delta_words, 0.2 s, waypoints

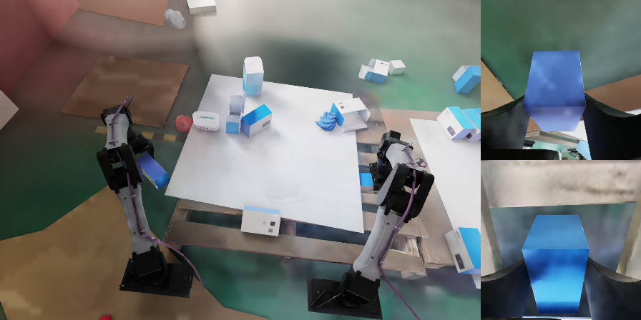R 585 945 514, 41 91 -7, -12 -2 -99, 61. L -379 914 581, 6 100 -6, 71 0 71, 62. Camera 1025, 2 84 55, 100 -2 0

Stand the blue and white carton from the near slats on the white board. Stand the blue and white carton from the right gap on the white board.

R right 2 up 19 near 5 tipnear 2 cw 1 tipright 17 close 15 L left 1 up 22 near 4 tipaway 1 ccw 4 close 16
